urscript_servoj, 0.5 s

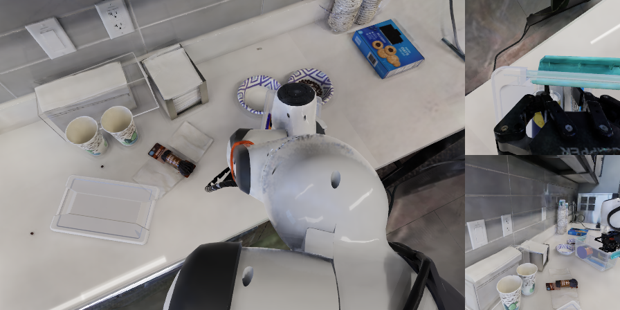R joints -9 7 -13 -141 -9 144 5, 419 -195 54, -11 -9 -99, 35 93 -12, 43. Camera 159 14 863, 39 -8 -92, -20 -98 0
servoj([-0.1609, 0.1218, -0.2318, -2.4624, -0.1554, 2.5124, 0.0957])
rq_move(131)

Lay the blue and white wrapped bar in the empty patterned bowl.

servoj([-0.1812, 0.1618, -0.2153, -2.4116, -0.0508, 2.5259, 0.0196])
rq_move(129)
